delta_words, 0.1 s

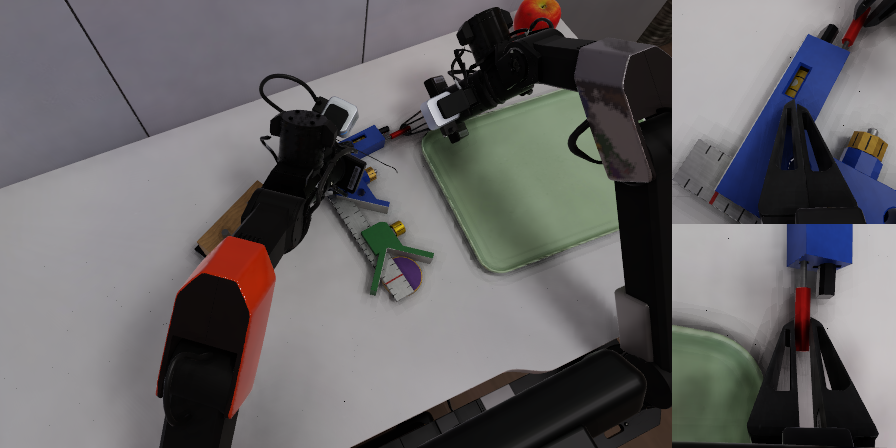R 120 668 480, -74 67 -2, -44 -45 78, 8. L 20 651 431, 41 56 72, 87 1 -50, 0. Camera 687, 0 91 41, 100 0 0

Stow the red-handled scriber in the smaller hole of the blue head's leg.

R left 10 near 6 ccw 1 close 8 L right 1 down 3 near 1 tipnear 1 tipleft 1
